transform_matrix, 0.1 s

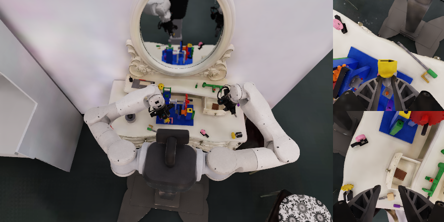R 387 -307 230, 19 10 -98, 94 28 21, 33. L 336 38 149, -4 -25 -97, -42 88 -21, 13. Camera -199 12 1242, 47 2 -88, 6 -100 1
right matrix: -0.296 0.936 0.190 0.387 0.954 0.282 0.099 -0.307 0.040 0.210 -0.977 0.230; gripper: 0.033
left matrix: -0.908 -0.417 -0.036 0.336 -0.396 0.885 -0.246 0.038 0.135 -0.209 -0.969 0.149; gripper: 0.013

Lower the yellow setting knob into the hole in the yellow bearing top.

left matrix: -0.863 -0.497 -0.091 0.328 -0.436 0.823 -0.363 0.042 0.255 -0.274 -0.927 0.143; gripper: 0.000
